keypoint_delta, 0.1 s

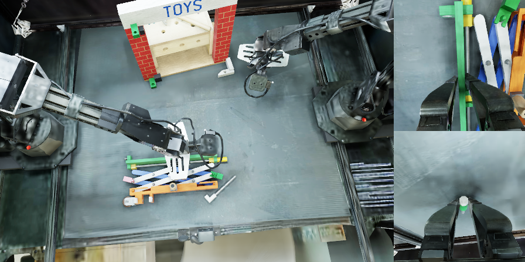R 198 801 517, 6 95 30, -98 -1 21, 12. L -47 790 183, 20 98 2, 8 1 -100, 9. Camera 818, -1 95 32, 100 1 0

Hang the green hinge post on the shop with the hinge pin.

R500490500489500502509500498 L500494501500500509502500491
